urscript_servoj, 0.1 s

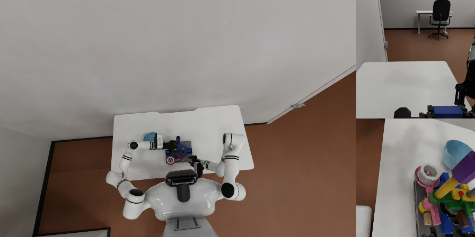R joints 79 83 -45 133 139 66 99, 203 -82 147, 30 53 -79, 94 -3 34, 30. L joints -27 -96 102 85 -101 -73 71, 294 1 255, -3 -87 -49, -100 3 0, 44. Camera 74 11 1396, 36 -2 -93, -10 -100 -1
servoj([1.3797, 1.4532, -0.7855, 2.3163, 2.4289, 1.1456, 1.7330]) # right
rq_move(124) # right
servoj([-0.4627, -1.6711, 1.7765, 1.4874, -1.7710, -1.2752, 1.2349]) # left
rq_move(64) # left

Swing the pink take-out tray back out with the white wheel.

rq_move(123) # right
servoj([-0.4653, -1.6669, 1.7815, 1.4823, -1.7625, -1.2814, 1.2278]) # left
rq_move(255) # left
